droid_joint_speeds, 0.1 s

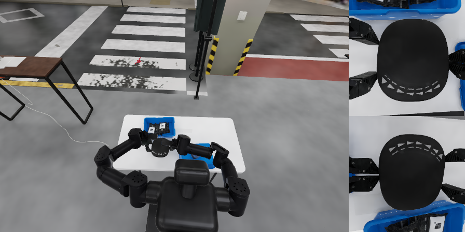R joints -61 -9 80 -94 -15 74 36, 444 111 82, 19 25 -95, 98 1 20, 3. L joints -60 66 -75 -103 5 35 -63, 440 301 78, 7 -16 -98, -100 -5 -6, 63. Camera -122 71 1285, 62 2 -79, 8 -100 3

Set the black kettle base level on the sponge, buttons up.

[-0.14, -0.12, -0.11, -0.40, -0.08, 0.30, 0.08, 0.97, -0.14, 0.11, 0.07, -0.35, 0.02, 0.29, -0.16, 0.43]
